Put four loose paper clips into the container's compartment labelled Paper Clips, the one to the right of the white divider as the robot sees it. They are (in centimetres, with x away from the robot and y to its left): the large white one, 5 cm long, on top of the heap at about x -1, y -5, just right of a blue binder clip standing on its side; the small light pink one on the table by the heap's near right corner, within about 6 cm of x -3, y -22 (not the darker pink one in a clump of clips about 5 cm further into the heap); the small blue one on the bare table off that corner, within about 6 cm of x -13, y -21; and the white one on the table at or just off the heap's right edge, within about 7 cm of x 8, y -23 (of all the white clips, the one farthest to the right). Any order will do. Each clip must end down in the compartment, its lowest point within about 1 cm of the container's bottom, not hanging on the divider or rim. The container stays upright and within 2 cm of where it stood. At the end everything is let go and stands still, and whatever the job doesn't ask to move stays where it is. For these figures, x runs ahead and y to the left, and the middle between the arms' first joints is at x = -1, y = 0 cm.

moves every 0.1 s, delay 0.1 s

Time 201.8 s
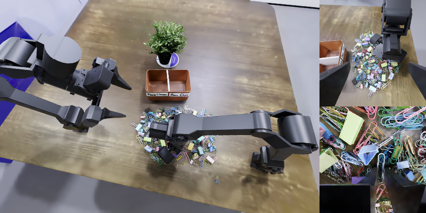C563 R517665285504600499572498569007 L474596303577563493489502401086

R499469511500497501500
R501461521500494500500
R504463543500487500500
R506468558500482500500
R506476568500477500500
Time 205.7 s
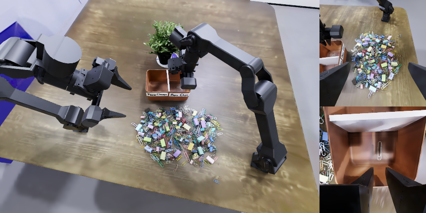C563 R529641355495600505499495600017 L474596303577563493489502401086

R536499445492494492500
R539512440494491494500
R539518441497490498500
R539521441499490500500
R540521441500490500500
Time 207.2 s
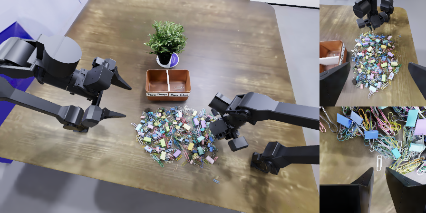C563 R567661298502600497472503596017 L474596303577563493489502401086

hold
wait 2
R500506501
R500513501
R501516501
R500516501
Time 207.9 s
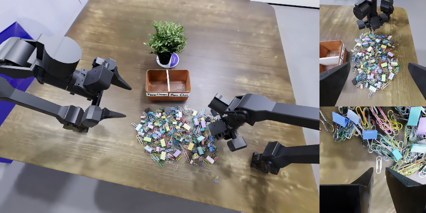C563 R567664299502600497472503596017 L474596303577563493489502401086

R500512501
R500508500
R501504499500500499494
R501501500500500499494
R500500500500500500492
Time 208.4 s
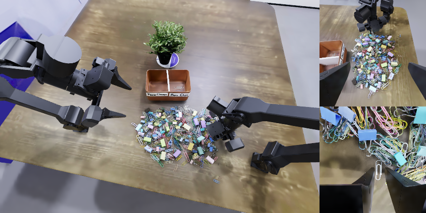C563 R567668299502600498472502596008 L474596303577563493489502401086

R500501499499500500495
R500501499499500500495
R501501499500500500495
R501501499500500500495
R501501499499500499495
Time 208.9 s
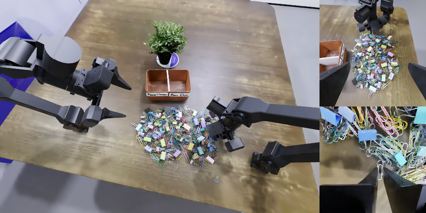C563 R567668299502600498472503596006 L474596303577563493489502401086

R501501499499500499504
hold
hold
hold
R500492500
R500483500
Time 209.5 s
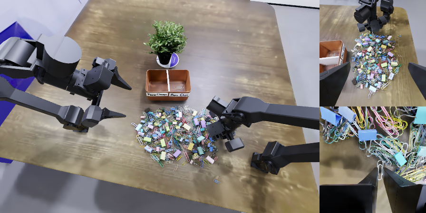C563 R567667299503600497472503596006 L474596303577563493489502401086

R496467505500501500500
R494457509500502501500
R483456525501505501500
R474461538500506500500
R463469551501508500500
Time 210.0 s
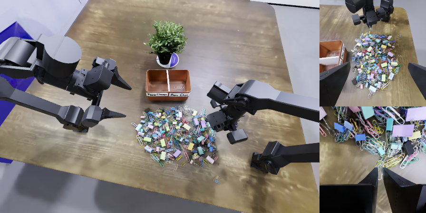C563 R562651306503600496476504597006 L474596303577563493489502401086

R460476556500509500500
R459481559500509500500
R459481560500509500500
R459483560502509502500
R459485559503509503500
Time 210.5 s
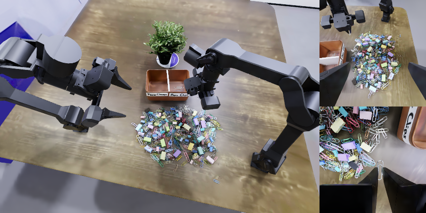C563 R541641334502600496491504600006 L474596303577563493489502401086

R463499553505507505500
R467511548507505506500
R475528536505503504500
R482539527502501502500
R490541514499500499500
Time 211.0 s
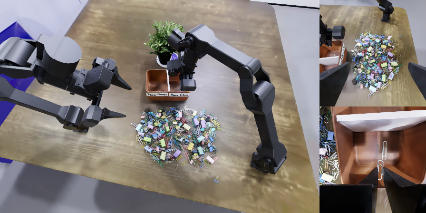C563 R524650358496600504500496600006 L474596303577563493489502401086

R496538507497500497500
R498525503498500498500
R499516501498500499500
R500506501499500500514
R500501501500500500513
